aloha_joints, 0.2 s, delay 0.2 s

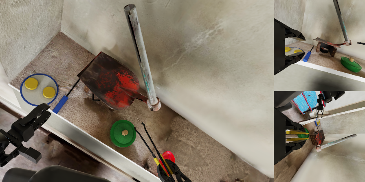R joints 111 -60 -51 -113 -53 -46 31, 229 -383 217, 68 65 -34, 69 -73 0, 32. L joints -62 57 -130 -131 9 44 63, 340 117 97, 88 -42 -22, -31 -18 -93, 50. Camera 144 53 1004, 40 -29 -87, 19 -90 39
[-1.084, 0.991, -2.266, -2.286, 0.149, 0.774, 1.099, 0.53, 1.940, -1.041, -0.892, -1.968, -0.923, -0.794, 0.538, 0.34]

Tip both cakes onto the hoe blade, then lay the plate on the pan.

[-1.041, 1.002, -2.278, -2.233, 0.121, 0.893, 1.196, 0.53, 1.940, -1.041, -0.892, -1.968, -0.923, -0.794, 0.539, 0.30]
